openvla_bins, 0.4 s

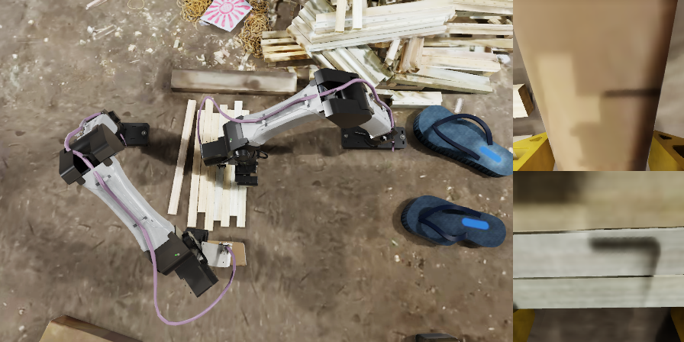R -18 -21 886, 11 23 97, 3 -97 23, 94. L -162 220 798, 1 25 97, -11 96 -25, 57. Camera 873, 1 -22 -97

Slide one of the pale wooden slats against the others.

123 128 127 127 124 129 255 128 128 128 128 128 128 47
